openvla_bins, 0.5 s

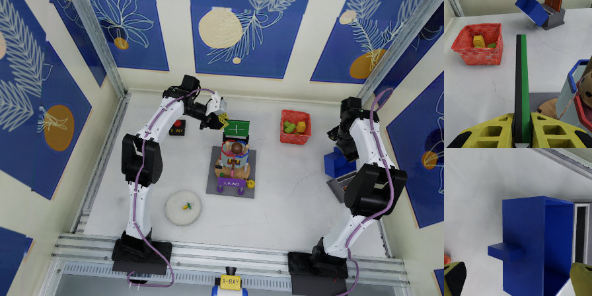R 470 1 950, 33 37 87, 38 79 -48, 80. L 18 -95 916, 88 31 36, -11 87 -48, 10. Camera 946, 2 -52 -85

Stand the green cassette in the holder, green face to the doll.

128 128 128 128 128 128 220 131 133 135 129 120 132 0
